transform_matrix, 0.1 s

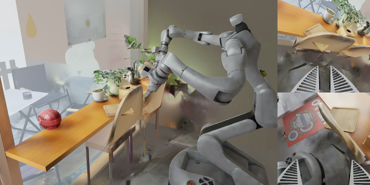R 530 -185 239, 6 54 -84, 83 -49 -26, 119. L 460 232 240, 49 -52 -70, -22 -85 48, 24. Base. Camera 24 1489 728, 34 -87 -34, -93 -37 0
right matrix: 0.550 0.833 0.057 0.530 0.683 -0.488 0.543 -0.185 0.481 -0.260 -0.838 0.239; gripper: 0.119
left matrix: 0.845 -0.216 0.489 0.460 0.085 -0.849 -0.522 0.232 0.528 0.483 -0.699 0.240; gripper: 0.024
base: 0.000 0.000 0.000

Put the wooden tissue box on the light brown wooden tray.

right matrix: 0.551 0.833 0.057 0.530 0.683 -0.489 0.543 -0.185 0.480 -0.260 -0.838 0.239
left matrix: 0.845 -0.216 0.489 0.460 0.086 -0.848 -0.523 0.232 0.528 0.483 -0.698 0.240
base: 0.009 -0.003 0.002
